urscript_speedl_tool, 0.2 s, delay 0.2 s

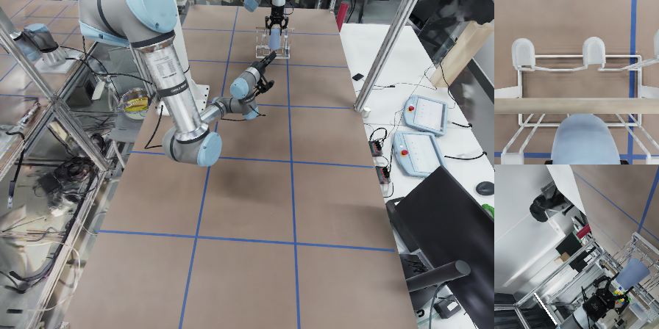R 108 727 1137, 46 8 89, -60 76 24, 88. L 181 847 1584, 0 100 -1, 100 0 -4, 62. Camera 1018, 0 82 57, 100 0 0

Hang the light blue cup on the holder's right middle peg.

speedl(in_tool([0.000, 0.000, 0.000, 0.00, 0.00, 0.00]), a=5) # right
rq_move(0) # right
speedl(in_tool([0.000, 0.002, 0.011, 0.00, 0.00, 0.00]), a=5) # left
rq_move(192) # left
